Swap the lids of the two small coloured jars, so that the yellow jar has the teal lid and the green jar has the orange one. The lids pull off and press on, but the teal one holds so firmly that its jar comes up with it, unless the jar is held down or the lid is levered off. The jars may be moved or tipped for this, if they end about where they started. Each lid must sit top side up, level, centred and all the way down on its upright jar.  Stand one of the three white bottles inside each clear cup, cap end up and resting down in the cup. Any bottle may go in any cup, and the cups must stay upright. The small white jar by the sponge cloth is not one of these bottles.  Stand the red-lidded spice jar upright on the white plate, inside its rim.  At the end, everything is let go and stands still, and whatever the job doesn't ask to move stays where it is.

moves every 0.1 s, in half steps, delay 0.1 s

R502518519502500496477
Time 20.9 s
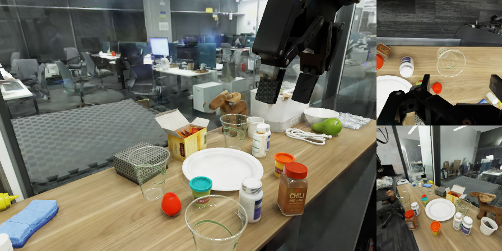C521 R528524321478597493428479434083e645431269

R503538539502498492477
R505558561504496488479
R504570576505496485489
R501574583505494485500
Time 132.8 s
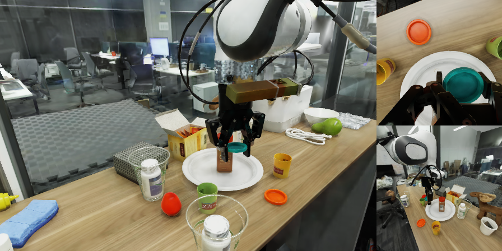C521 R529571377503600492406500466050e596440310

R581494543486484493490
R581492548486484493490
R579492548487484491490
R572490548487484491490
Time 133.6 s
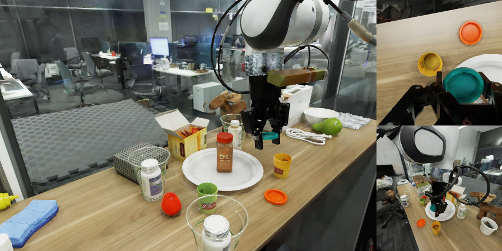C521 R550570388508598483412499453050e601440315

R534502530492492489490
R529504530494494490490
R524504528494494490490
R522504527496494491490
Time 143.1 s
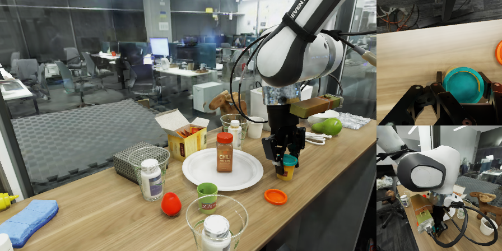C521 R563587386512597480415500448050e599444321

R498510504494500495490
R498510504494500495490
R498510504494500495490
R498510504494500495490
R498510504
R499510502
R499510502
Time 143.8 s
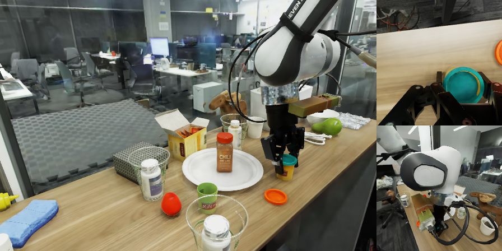C521 R563587386513597479415500447050e598445321

R499510502
R501510503
R501510503
R501510503498500499519
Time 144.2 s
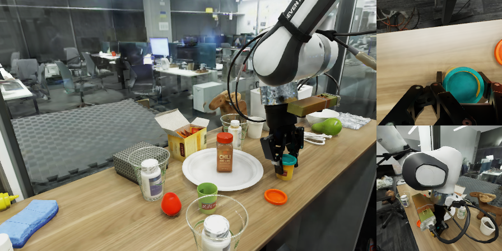C521 R563587386513597478415500447050e598445321

R501510503500500500519
R501510503500500500519
R501508503500500500513
R497502505
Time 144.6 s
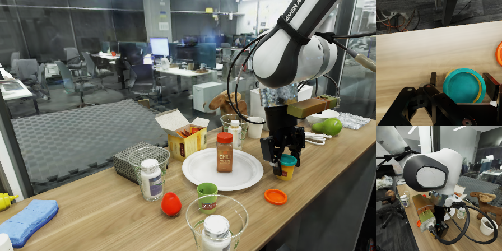C521 R563588386514596477415500447065e598446322

R496498509
R496496509
R496496509
R498496508
R498496508
R498496508
R498496508
R498468508
R498442508
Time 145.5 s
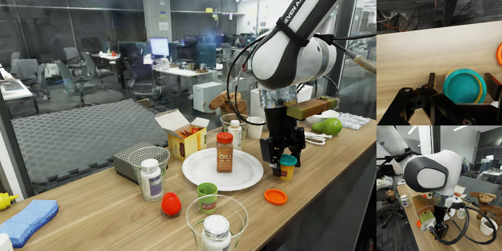C521 R563589386514596477415500447069e597446322

R484412483508500506500
R475388456513502509500
R464406428520502510500
R461434404525502513500
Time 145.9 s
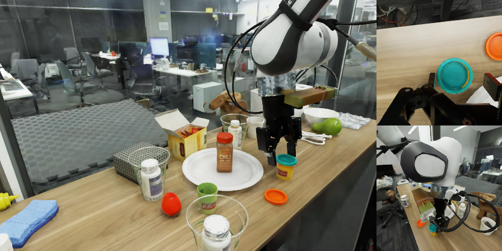C521 R559580386511598481415499447069e600442318

R459466394529500514500
R479486418523500512500
R487514428520500510500
R488534443520502510500
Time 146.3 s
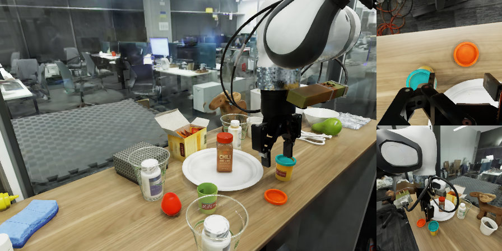C521 R551575374505599491415500447069e605436308

R486548448520502510500
R491554460514502507500
R497552474509502504500
R503548490505502503500
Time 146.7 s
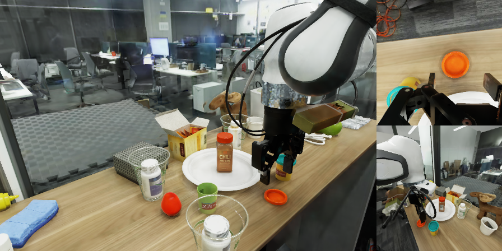C521 R549582367501600498415500447069e605436307

R503542499
R500534500
R500528500
R498522499
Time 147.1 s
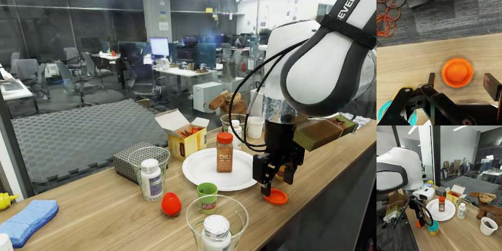C521 R549588367502600499415501448069e601438309

R497520501
R497520501
R496520503
R496514503
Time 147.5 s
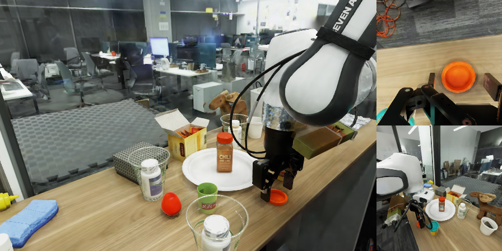C521 R550591366502600499415501448069e599439310

R498508504
R497502505
R496498504
R496498504
